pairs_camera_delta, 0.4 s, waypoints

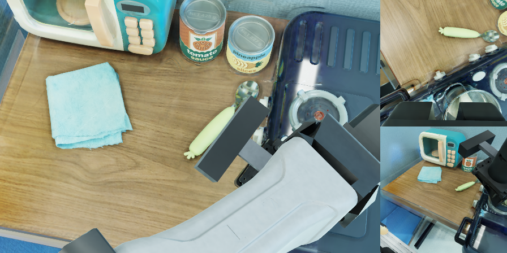R 129 104 686, -14 11 98, 60 -78 17, 5. Camera 756, 0 -40 -92

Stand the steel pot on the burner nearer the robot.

position x=+1 y=-1 z=+4 rotation rx=+0.7 ry=-0.4 rz=-0.4 grip=-5
